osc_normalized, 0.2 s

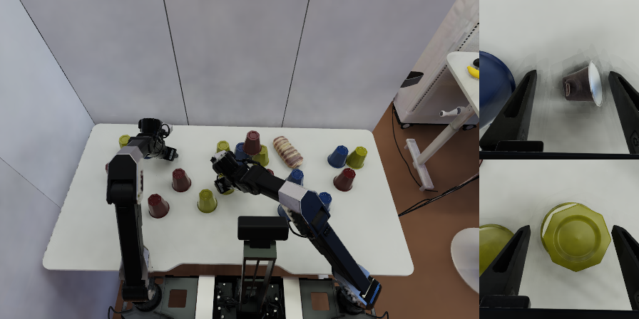R 361 90 58, 50 32 -81, 55 -84 0, 72. L 496 320 16, 47 -15 -87, -30 -95 0, 66. Camera -149 50 962, 55 -1 -83, 1 -100 2

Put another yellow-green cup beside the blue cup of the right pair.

[0.001, 0.002, 0.000, 0.000, 0.000, 0.000, -0.42, -0.007, -0.010, -0.002, -0.012, -0.003, -0.001, -0.27]
